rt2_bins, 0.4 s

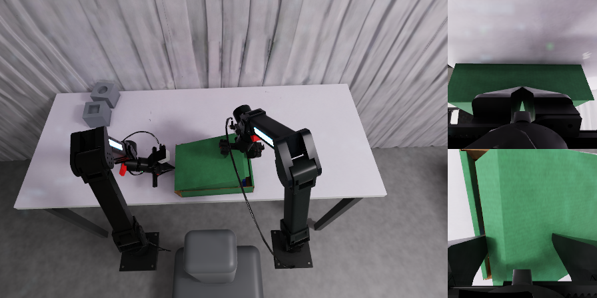R 320 -81 117, -1 27 -96, -5 96 27, 81. L 305 173 51, 12 -84 -53, 99 13 1, 0. Camera -159 -43 1004, 50 1 -87, -1 -100 -2

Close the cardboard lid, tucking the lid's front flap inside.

0 128 125 120 128 128 128 42 128 128 129 128 128 129 255
